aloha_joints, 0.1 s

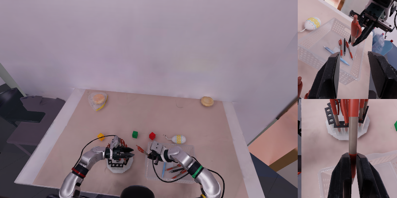R joints -95 -66 73 -4 81 37 39, 309 -21 170, 15 77 -62, 97 -25 -7, 8. L joints -58 73 -40 4 -91 35 -52, 308 71 203, 17 -97 -17, -85 -24 47, 36. Camera -46 -31 991, 68 3 -73, 6 -100 1
[-1.015, 1.276, -0.703, 0.073, -1.592, 0.603, -0.906, 0.43, -1.651, -1.159, 1.268, -0.062, 1.411, 0.648, 0.676, 0.09]

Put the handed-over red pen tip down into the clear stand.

[-1.016, 1.274, -0.696, 0.068, -1.596, 0.601, -0.907, 0.42, -1.651, -1.157, 1.259, -0.063, 1.415, 0.646, 0.673, 0.00]
